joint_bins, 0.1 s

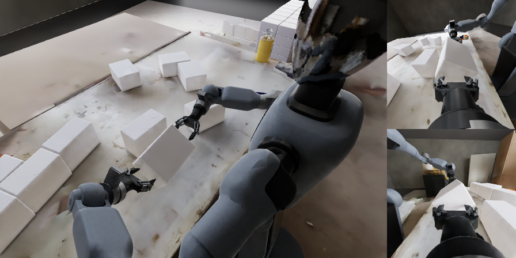R joints -41 56 -4 85 26 -5 -72, 426 2 183, -6 97 -25, 100 6 -2, 83. L joints 30 -9 28 -96 -42 -5 57, 413 228 177, 14 -78 -61, -99 -9 -11, 81. Camera -26 521 948, 41 -57 -72, -81 -59 1

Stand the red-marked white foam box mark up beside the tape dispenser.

125 124 132 128 139 116 123 203 123 119 127 134 122 143 141 204
